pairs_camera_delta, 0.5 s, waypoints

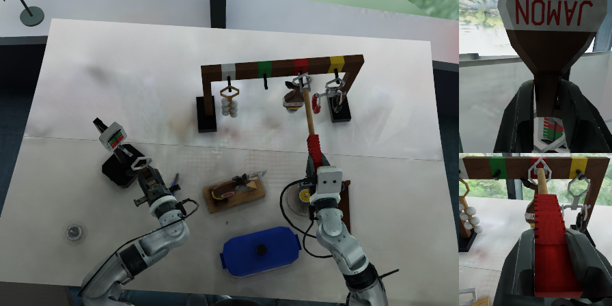R 196 11 954, -7 -86 50, 100 -7 3, 22. L -199 45 998, -48 -72 49, -87 47 -17, 19. Camera 1132, 1 -37 -93

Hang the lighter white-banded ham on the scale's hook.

R: position x=+0 y=+3 z=+4 grip=-22 | L: position x=-27 y=-19 z=+6 rotation rx=+2.4 ry=-0.3 rz=-0.5 grip=-14
